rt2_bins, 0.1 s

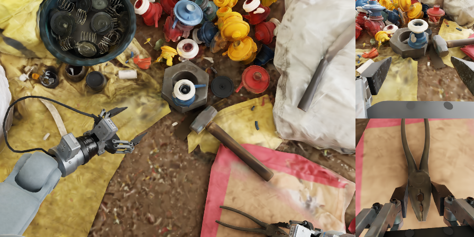R 177 -217 26, 4 66 -75, 100 -6 0, 33. L 365 219 167, 69 -54 -47, -62 -79 0, 87. Camera 115 43 1222, 26 6 -96, 23 -97 0

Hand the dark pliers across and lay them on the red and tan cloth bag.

0 128 128 128 128 128 128 105 128 128 128 128 128 128 35
